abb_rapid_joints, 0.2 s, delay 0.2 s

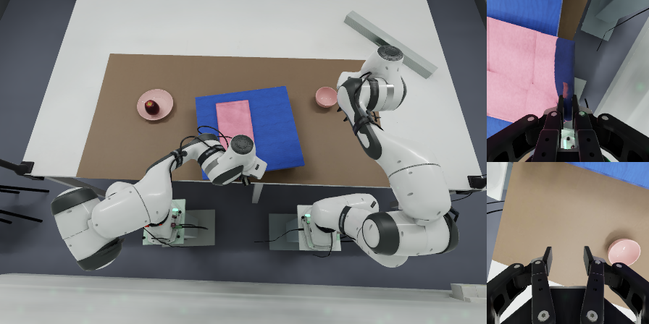R joints 10 -33 -9 -131 -5 99 -112, 385 -415 301, 0 0 -100, 90 43 0, 47. L joints -24 -30 -46 -137 -23 114 15, 138 -3 174, -1 1 -100, -93 -37 0, 12. Camera -146 -24 1179, 33 2 -94, 4 -100 0
T_ROB_R: MoveAbsJ [10.0,-32.7,-9.5,-130.6,-5.2,99.2,-111.6], vmax, fine, tool0;
T_ROB_R: g_MoveTo 47.1;
T_ROB_L: MoveAbsJ [-24.0,-29.8,-46.3,-137.0,-22.8,113.6,14.9], vmax, fine, tool0;
T_ROB_L: g_MoveTo 11.9;

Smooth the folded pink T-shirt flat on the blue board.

T_ROB_R: g_MoveTo 46.8;
T_ROB_L: MoveAbsJ [-22.3,-27.9,-43.5,-132.1,-20.7,109.9,18.1], vmax, fine, tool0;
T_ROB_L: g_MoveTo 0.4;
